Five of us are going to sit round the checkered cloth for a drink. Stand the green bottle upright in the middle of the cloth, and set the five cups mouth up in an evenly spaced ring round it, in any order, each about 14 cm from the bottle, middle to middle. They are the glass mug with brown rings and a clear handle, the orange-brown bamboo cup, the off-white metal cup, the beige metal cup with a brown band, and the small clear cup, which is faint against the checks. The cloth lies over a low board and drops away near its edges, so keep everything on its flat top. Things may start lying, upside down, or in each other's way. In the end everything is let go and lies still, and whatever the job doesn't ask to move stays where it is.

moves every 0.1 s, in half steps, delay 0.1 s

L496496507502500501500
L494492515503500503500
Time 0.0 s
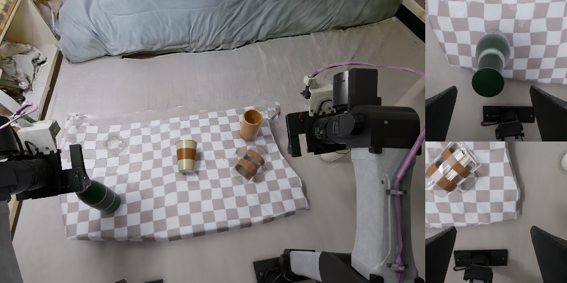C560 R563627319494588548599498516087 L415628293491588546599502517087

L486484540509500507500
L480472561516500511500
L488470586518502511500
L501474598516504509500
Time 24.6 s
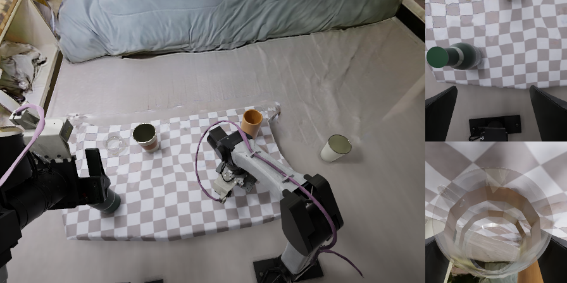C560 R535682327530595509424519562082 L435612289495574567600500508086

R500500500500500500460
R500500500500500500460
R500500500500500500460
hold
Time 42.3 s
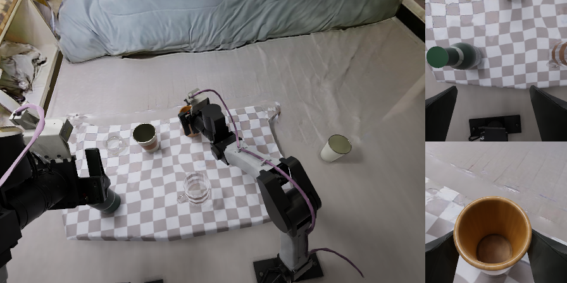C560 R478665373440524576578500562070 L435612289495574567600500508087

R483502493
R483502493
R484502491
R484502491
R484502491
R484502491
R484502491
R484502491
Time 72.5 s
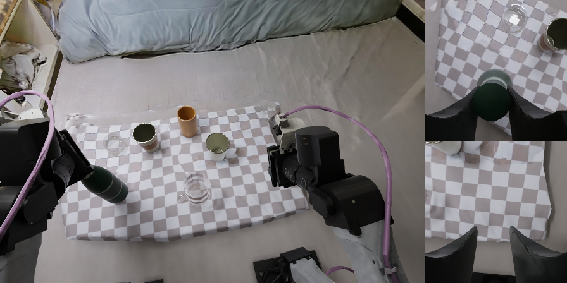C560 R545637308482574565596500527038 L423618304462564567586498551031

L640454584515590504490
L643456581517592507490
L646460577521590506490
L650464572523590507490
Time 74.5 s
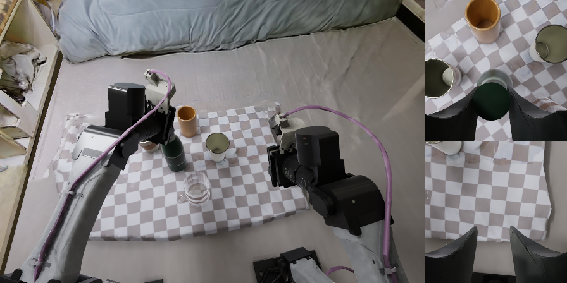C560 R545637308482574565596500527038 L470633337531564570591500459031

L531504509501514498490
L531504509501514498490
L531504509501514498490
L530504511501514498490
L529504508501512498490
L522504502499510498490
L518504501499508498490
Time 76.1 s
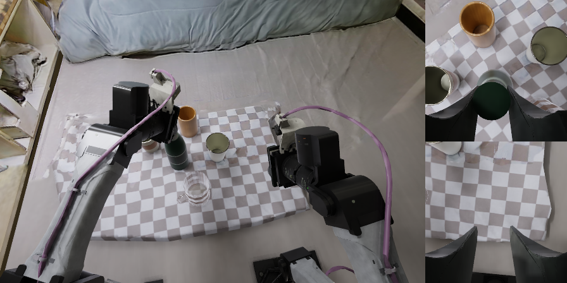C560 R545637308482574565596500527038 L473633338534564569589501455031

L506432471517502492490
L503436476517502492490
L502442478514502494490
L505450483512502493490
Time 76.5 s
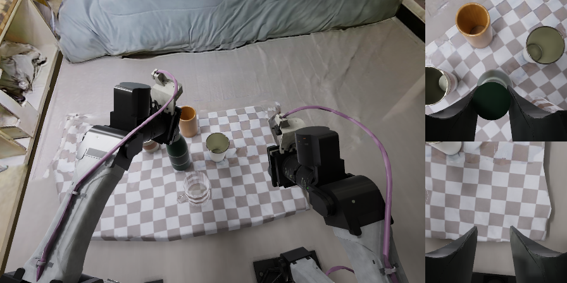C560 R545637308482574565596500527038 L474632337535563569589501454031

L506456487512502495490
L507466491508502494490
L506476493506502495490
L507484498
L510494503501502496490
L509502505
L510504507499502498490
L509506505
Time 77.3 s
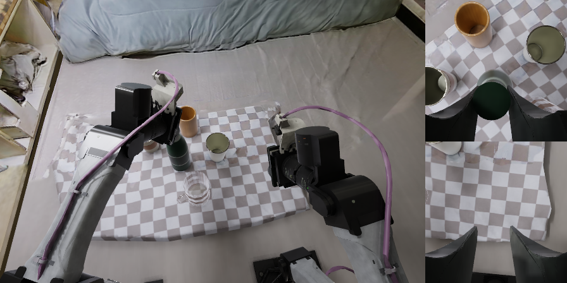C560 R545637308482574565596500527038 L474633337535564569589501454031

L509508505
L509508505
L509508505
L508508502
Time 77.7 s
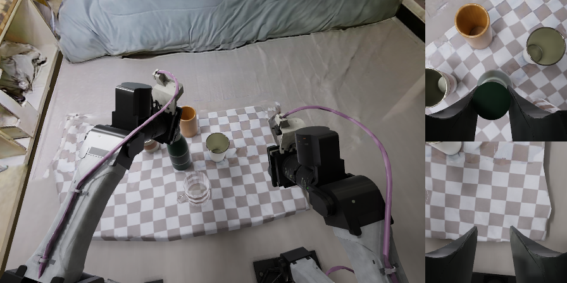C560 R545637308482574565596500527038 L474633338535563569589501454031

L508508502
L508508502
L508508502
L508508502
L508508502
L506508500
L506508500
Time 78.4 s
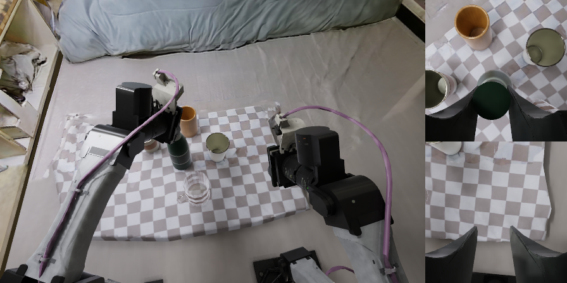C560 R545637308482574565596500527038 L474633338535563569589501454031

L504508499
L504508499496500499540
L504508499496500499540
L504506499496500499540
L503498497498500499518
L502494494501500498513
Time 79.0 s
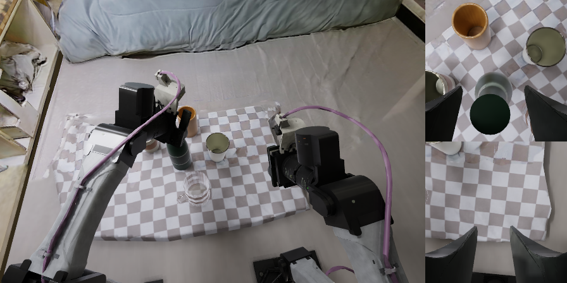C560 R545637308482574565596500527038 L475635339535564568589500454078

L502492494501498498505
L500492494
L499492496
L499492496
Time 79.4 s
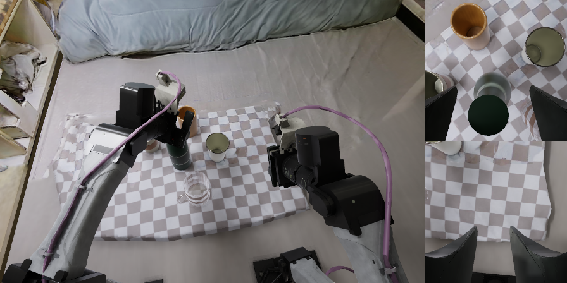C560 R545637308482574565596500527038 L475635339536564568588500453086

L499492496
L499492496
L496488491
L494482486
L486474475
L481464465
L472446452
L467424441507500498500
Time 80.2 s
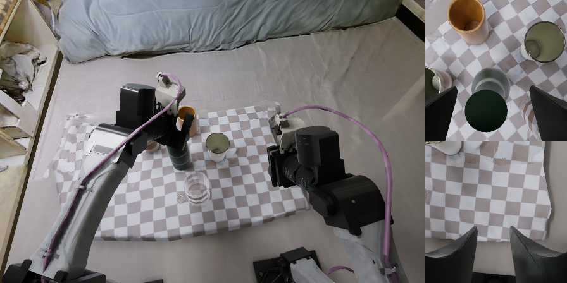C560 R545637308482574565596500527038 L475636336535567565589499453086

L463414441511500497500
L457414448513498498500
L442440469511490499500
L432466483508486500500
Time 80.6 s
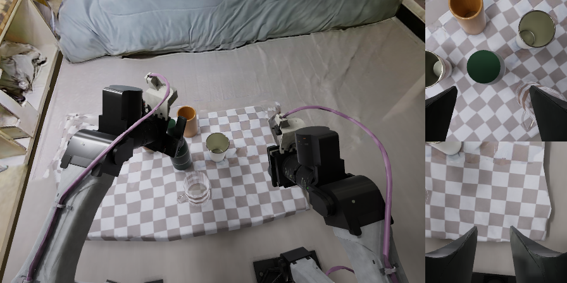C560 R545637308482574565596500527038 L471628328536566566589497454086

L412498502506478502500
L397524512503474503500
L377548521501468502500
L366560524501464502500
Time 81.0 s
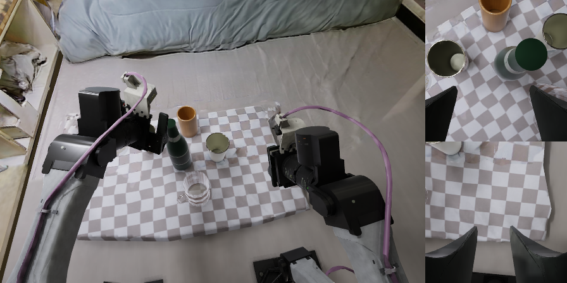C560 R545637308482574565596500527038 L456632333526565571594498467086

L360564522501462502500
L361562520503462503500
L366564518503464503500
L366572516503464503500
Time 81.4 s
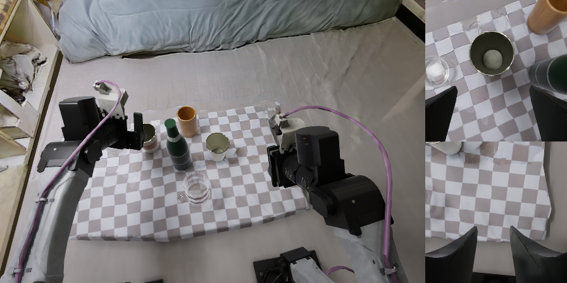C560 R545637308482574565596500527038 L435643339512562578599499486086

L378576513501468502500
L387584509498470501500
L409582505496474499500
L422576503496478499500
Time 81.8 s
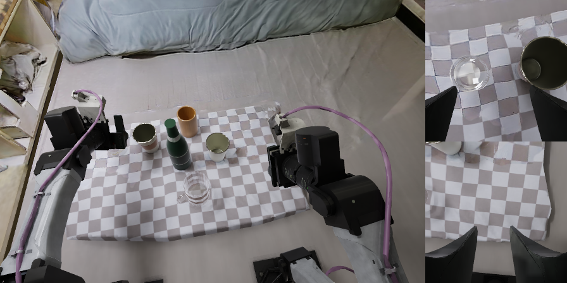C560 R545637308482574565596500527038 L418653344500558581600500500086

L444568499496484499500
L457562496496486501500
L471550492494490500500
L476538489494492500500
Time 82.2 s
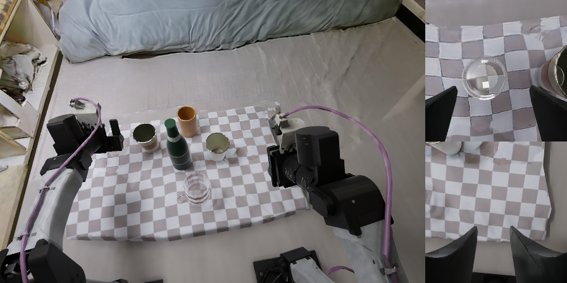C560 R545637308482574565596500527038 L413662345497558581600499504086

L478526490496492501500
L478518490496492501500
L479516488496492501500
L479516488496492501500
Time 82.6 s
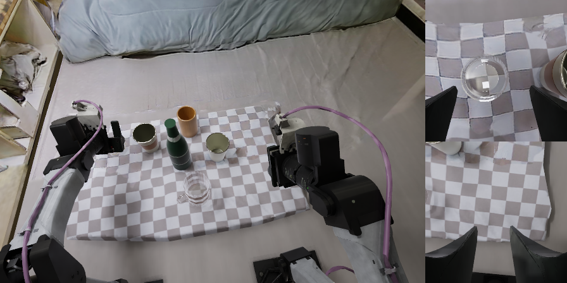C560 R545637308482574565596500527038 L413663346497558581600499504086

L479514488496492501500
L479514488496492501500
L479514488496492501500
L479514488496492501500
L479514488496492501500
L482512489496492501500
L490508493
L495504496
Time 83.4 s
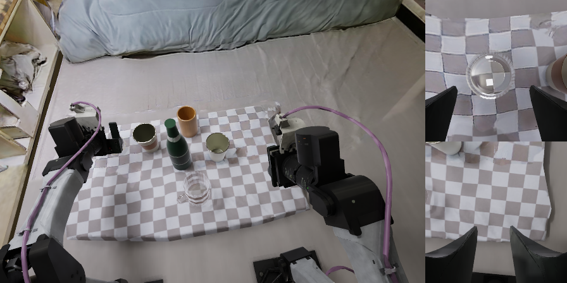C560 R545637308482574565596500527038 L410664345494559580600500507086

L499504498
L499504498
L499504498
L499504496
L499504496
L501504498
L499502498
hold
L497510503
L494520507
L493542517
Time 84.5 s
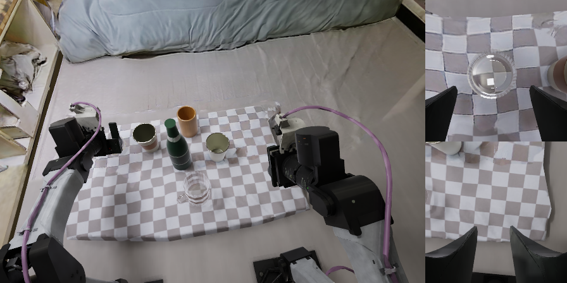C560 R545637308482574565596500527038 L410666345494559580600500508086

L493558523
L498564522
L499558518
L502538513
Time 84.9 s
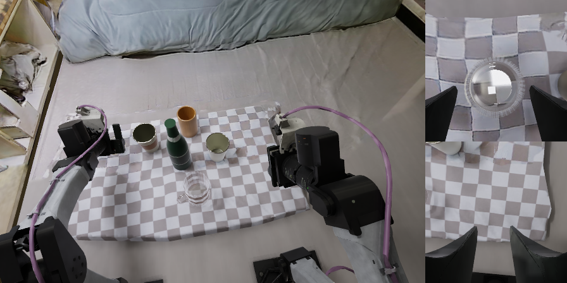C560 R545637308482574565596500527038 L409675349494560580600500508086

L503524511
L505512506
L505506504
L506502502
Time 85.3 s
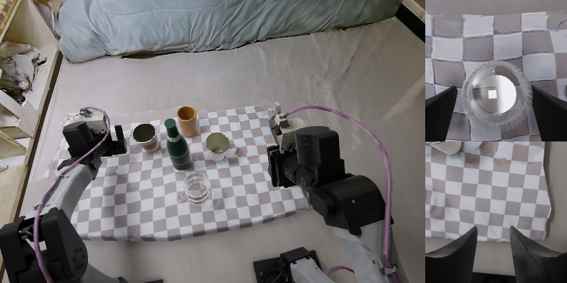C560 R545637308482574565596500527038 L408678350493560580600500509086

L508502502
L508502502
L506502502
L506502502
L506502502
L506502502
L506502502
L504502501
hold
L502500501500500500460
L500500500500500500460
L500500500500500500460
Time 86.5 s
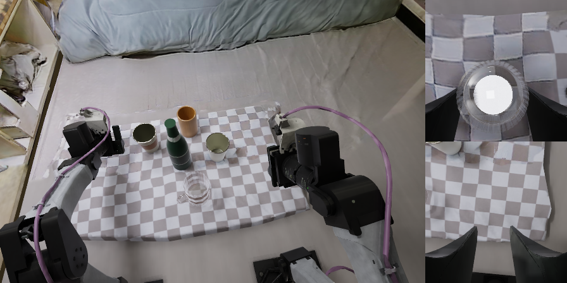C560 R545637308482574565596500527038 L408678350493560580600500509070

L500498500500500500460
L500498500500500500460
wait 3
R494496500503500503500 L500490500
R487490501504500507500 L500484500
R471476500512500518500 L500468500
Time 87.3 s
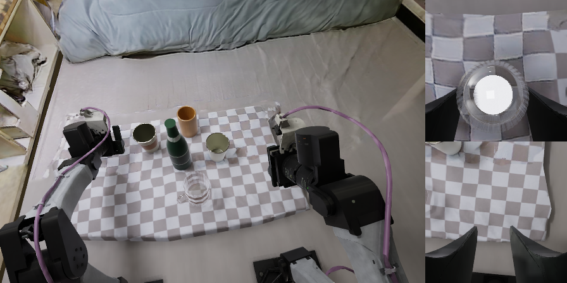C560 R545637309482573565596500526038 L408678350493560580600500509070

R452464499517500528500 L500452500
R427446494521498543500 L499428496503496490490
R414440488519496556500 L498406491507492481490
R399436483513492564500 L507376483514488465490
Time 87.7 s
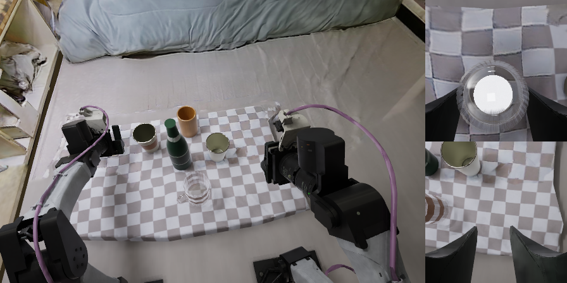C560 R535627310468558575595514529038 L409678348495566575599496511070

R392438479507488571500 L509348476520482452490
R384438475500484573500 L525328472523478436490
R384440469494482573500 L544322469523478426490
R387440466488478571500 L566336467517480418490
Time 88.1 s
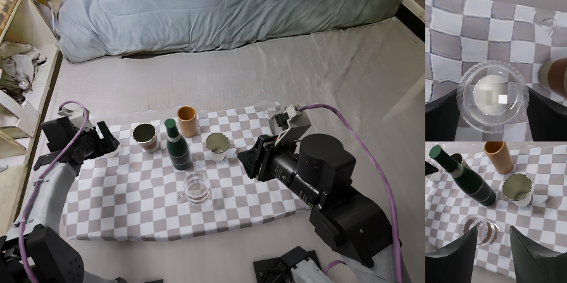C560 R517613309444533576581544540038 L410663341503566575592468524070

R393440465482476570500 L579348462513482412490
R406448467480474563500 L590358461507486410490
R411458468476472555500 L595360459501486409490
R418480472475474543500 L600358456496488412490
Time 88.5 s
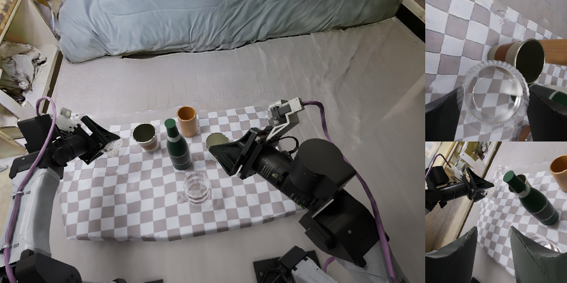C560 R503600306428512569557567548038 L421652335520565574570438535070

R422492475476476535500 L603358453494490413490
R434510483481482524500 L608360450489494414490
R444524492483488516500 L613362447485498415490
R461532497488492507500 L620366445480504417490
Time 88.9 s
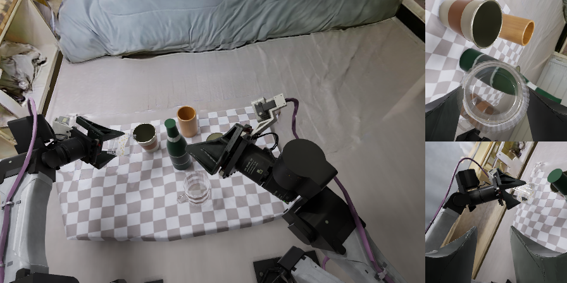C560 R490596303419500559535580548038 L435638328543559568529419552070

R473532501489496501500 L625366440478508419490
R485524500492498498500 L620372439477510427490
R490518499 L611378438478512433490
R494516500 L600390441481514444490
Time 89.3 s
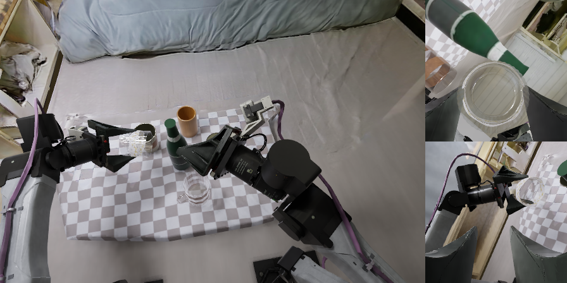C560 R487597303418501557533582546038 L450629322561552559503424564070

R494516500 L591402443485514452490
R495516503 L578418447490514464490
R495516503 L567434448494512471490
R496516501 L550452458498510479490
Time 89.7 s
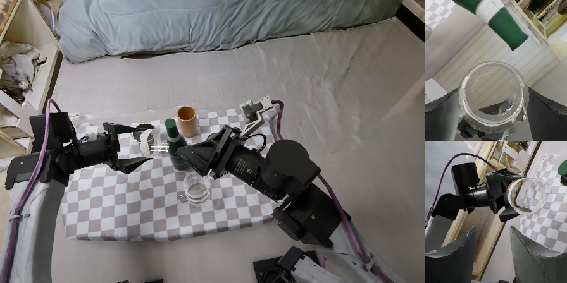C560 R487598303418501557533582546038 L464620317575544550490433573070

R496516501 L537466465501508484490
R496514501 L525470472501506488490
R496514501 L518470472503506490490
R496514501 L516466473506506493490
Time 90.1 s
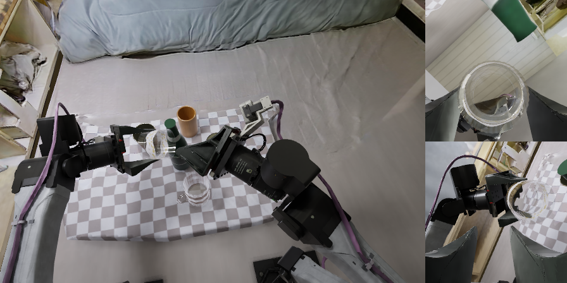C560 R487598303418501557533582546038 L466620316576542549487436576070

R496514501 L516466473508508494490
R496514501 L516466473510508495490
R496514501 L517466471510508495490
R497514503 L517466471510508495490
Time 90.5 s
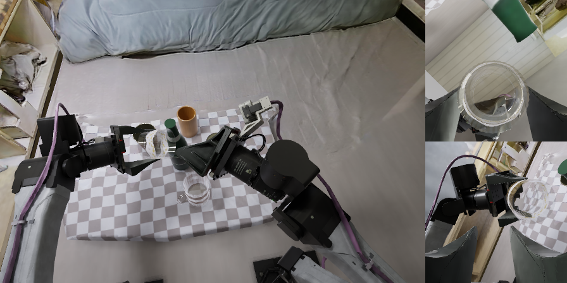C560 R487598302418502557533582546038 L466620316576542549487436576070

R499510502 L516466473510508495490
R499506502 L516468473510508495490
R499504502 L516468473510508495490
R499504502 L516468473508508494490
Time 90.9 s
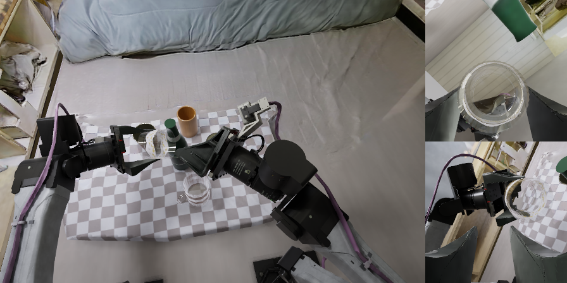C560 R487599303418502557534582545038 L466620316576542549487436576070

R499504502 L516466473508508494490
R500504500 L516466473510508495490
L516466473510508495490
L516466473509508496490
L516466473510508495490
L516466473510508495490
L516466473510508495490
L516466473510508495490
L516466473510508495490
L516466473509508496490
L516466473509508496490
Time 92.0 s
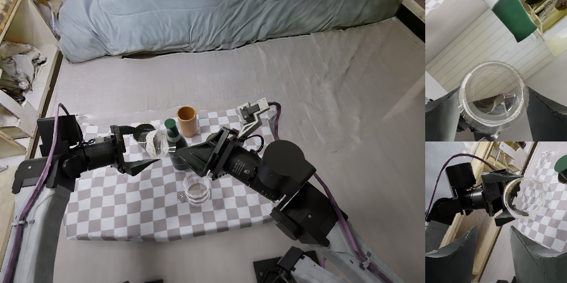C560 R487600303418503557534582545038 L467619315577542549487436576070

L513470477507508496490
L510476480507506496490
L509476482507506496490
L509478482505506497490
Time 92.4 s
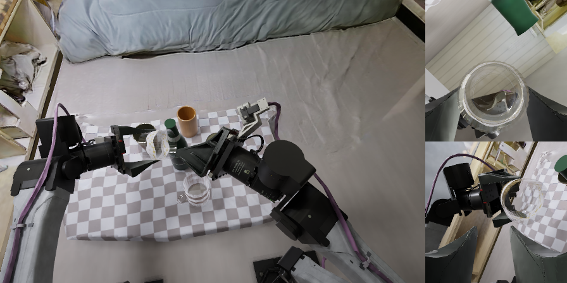C560 R487600303418503557534582545038 L467618315577541548487435575070

L509478482505506497490
L509478484507504498490
R494502507499500502500 L506484487507504498490
R488506513499498504500 L505490491505504497490
R471520529497496503500 L505490491505506497490
R454536543491494502500 L505488491505506497490
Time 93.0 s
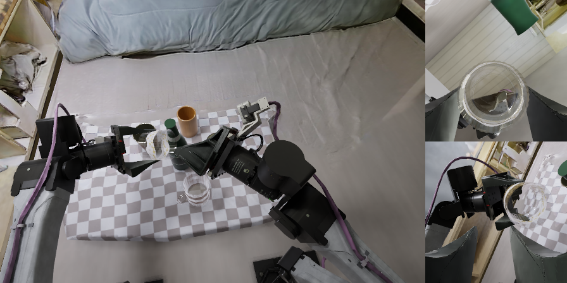C560 R486598304418500557532583547038 L467618315577541548487435575070

R442542544490496499500 L505488491505504497490
R434536533492496498500 L505488491505504497490
R441524518 L505488491505504497490
R449510510 L505488491505504497490
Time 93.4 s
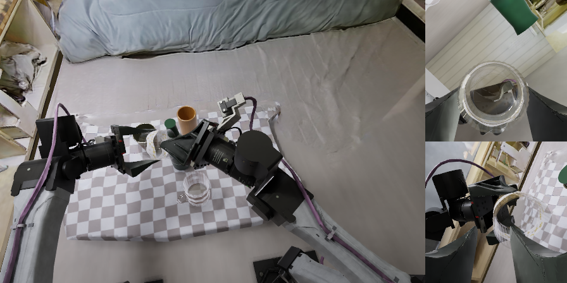C560 R474607310416503554531584544038 L467618315578540549487435575070

R466496509 L505488489505504497490
R476486510 L505490489503504497490
R487480509 L505490489503504497490
R493476509 L505488489505504497490
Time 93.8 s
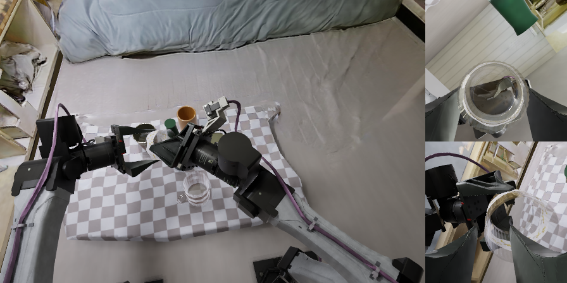C560 R470610311416505554532584543038 L467618315578540549487435575070

R496472507503502505500 L505488489505504497490
R496472505503500505500 L505486489505504497490
R496472505503500505500 L503486488503504497490
R496474505505500506500 L505486489503504497490
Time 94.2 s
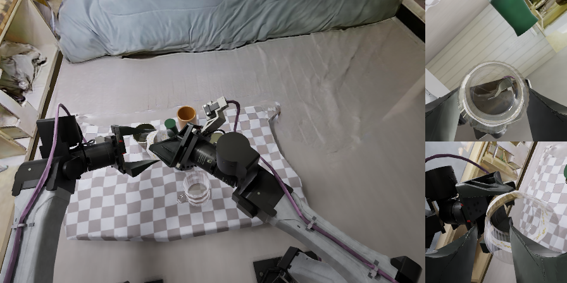C560 R470610311416504555532585542038 L467619315578540549487435575070

R496474505505500506500 L505486489505504497490
R497476503 L505486489505504497490
R497480503 L505486489503504497490
R497480503 L505486489505504497490
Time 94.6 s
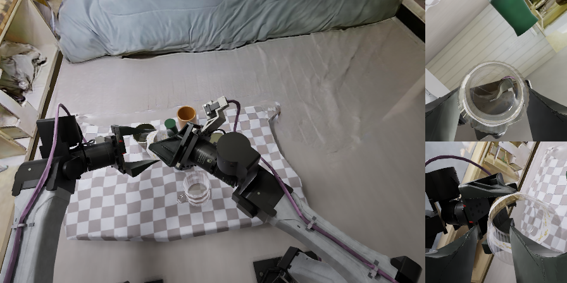C560 R470609311416503555531585543038 L467619315578540549487435575070

R497480503 L505486489505504497490
R497480503 L505486489503504497490
R497480503 L505486489503504497490
R499486502 L505486489505504497490
R499492502 L505486489505504497490
R499496502 L505486489503504497490
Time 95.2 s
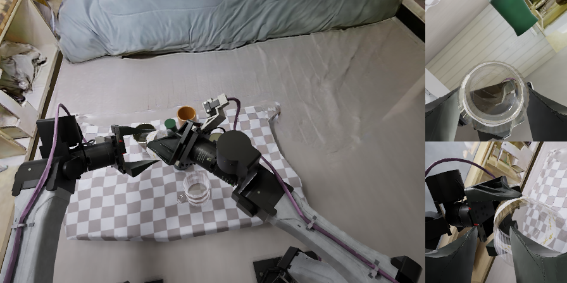C560 R469607311416502555530585544038 L467619315578540549487435575070

R499496502 L505486489503504497490
L505486489505504497490
L505486489505504497490
L505486489503504497490
L505486489503504497490
L505486489505504497490
L503486488505504497490
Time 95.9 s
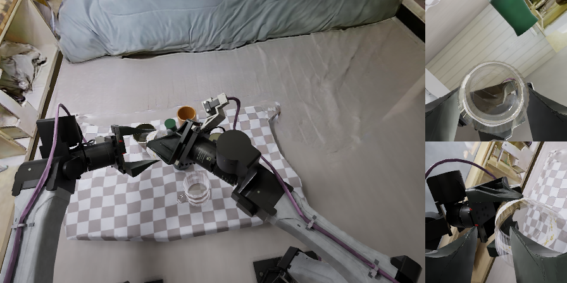C560 R469606311416501555530585544038 L467619315578540549487435575070

L505486489503504497490
L505486489503504497490
R500500500500500500462 L505486489503504497490
R501500498500500500462 L503486488505504497490
R501498498500500500483 L503488488
R500496494499498502495 L502490492
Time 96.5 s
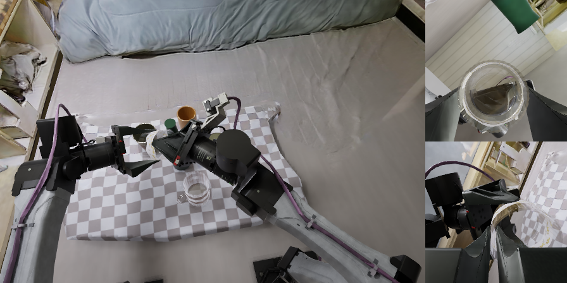C560 R469607312417502556531584544006 L468618315578539548487435575070

R500496494499498502495 L502490492
R500496494499498502495 L502490492
R500498494 L502490492
R500496494 L502490492
R500498494 L502490492
R500498494 L502490492
R500498494 L502490492
R500498494 L502492492
R500498494 L502492492
R500500494 L504494495
R499500496 L504494495
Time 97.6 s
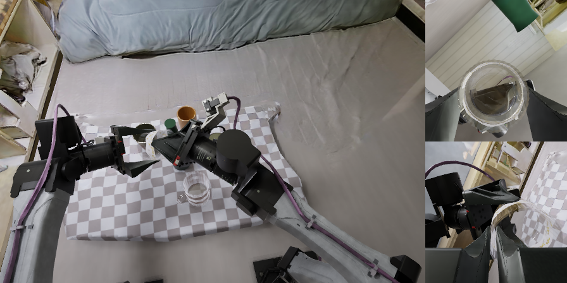C560 R469606312416501555530584545006 L467617314578539549486435574070

R499500496 L504494495
R501500496 L504494495
R501500496 L504494495
R499500496 L504494495
R501500496 L504494495
L504494495
R501502496 L503496497
R499502496 L503496497
L503498497
L503498497
L503498497
L503498497
L503498497
hold
R500504500
R500504500
R500504500 L502500499500502500518
R500504500 L502500499500502500518
R500504500 L500500500500502500515
